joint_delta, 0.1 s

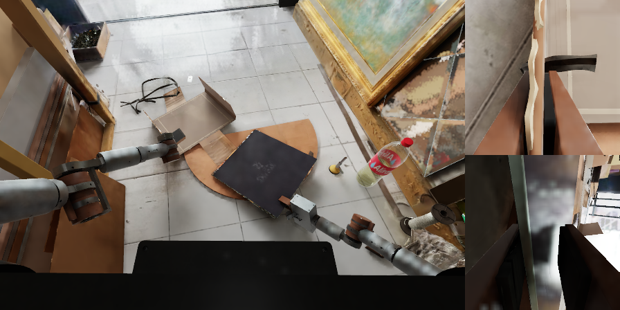R joints -100 69 63 -71 -28 -17 -50, 479 -203 65, 64 65 -42, 29 30 91, 18. L joints -120 -91 143 -34 9 50 -109, 748 308 86, 46 22 -86, 62 -77 14, 2. Torso joints 20. Base. Camera 154 -1 960, 53 1 -85, 1 -100 -1

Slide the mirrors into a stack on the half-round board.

R502500502501502499503482 L502511498491493501510498 B500500500
